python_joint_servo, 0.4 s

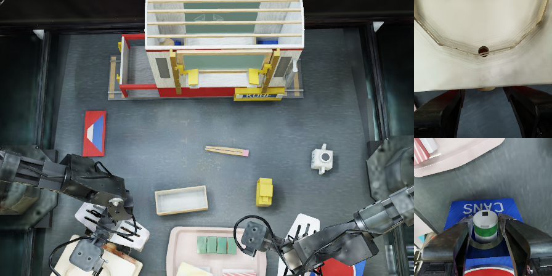R joints 26 8 22 5 63 47, -172 -174 75, -4 -10 -99, 92 -38 0, 29. L joints -9 1 40 -32 60 125, -137 226 54, -44 22 -87, 45 89 0, 47. Camera -147 20 976, 26 -1 -96, -2 -100 0
right.servo_j([0.449, 0.132, 0.391, 0.086, 1.100, 0.818])
right.gripper.move(0.029)
left.servo_j([-0.166, 0.025, 0.704, -0.553, 1.047, 2.189])
left.gripper.move(0.047)

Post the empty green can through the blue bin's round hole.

right.servo_j([0.459, 0.123, 0.404, 0.087, 1.099, 0.821])
right.gripper.move(0.000)
left.gripper.move(0.048)
